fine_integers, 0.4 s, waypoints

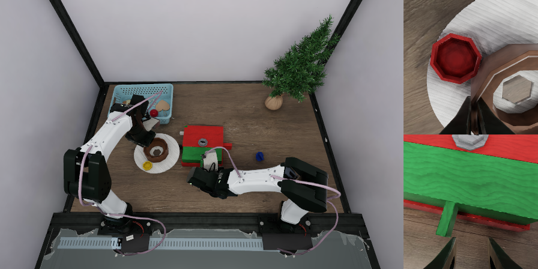R 207 -16 69, 69 13 -71, 16 -99 -2, 27. L 297 242 125, 9 -3 -100, -43 -90 -1, 5. Camera -168 -8 952, 52 2 -85, 0 -100 -2
20681,-1618,6888,-28255,-2201,-11620,2745,29695,24183,12488,30490,-6900,1455,502

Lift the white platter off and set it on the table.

20292,1425,7555,-28787,940,-13300,2788,27755,30467,11806,30621,-5495,1955,0
